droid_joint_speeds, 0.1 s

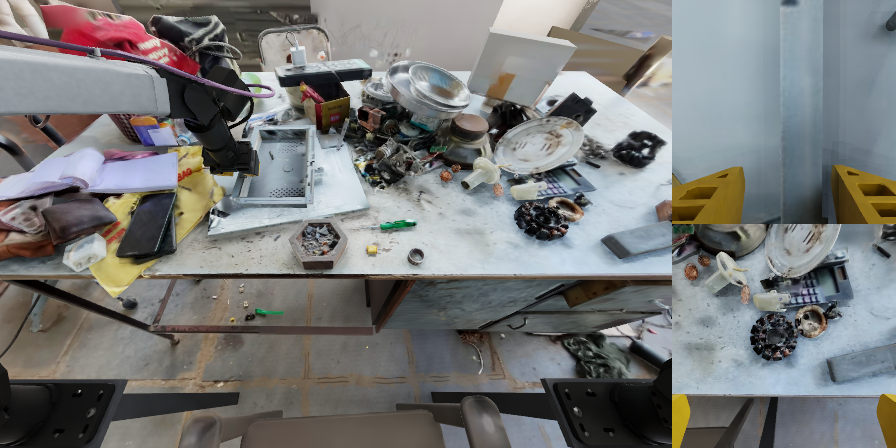R joints -13 77 99 -82 -7 -12, 280 -478 312, 51 0 -86, 1 -100 0, 93. L joints -27 129 103 -46 -11 -27, 462 227 40, 35 3 -94, 2 -100 -3, 41. Camera 23 -3 440, 58 0 -82, 0 -100 0

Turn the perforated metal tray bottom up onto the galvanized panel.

[0.00, 0.00, 0.00, 0.00, 0.00, 0.00, 0.00, 0.25, -0.18, -0.15, 0.08, 0.76, 0.14, 0.55]
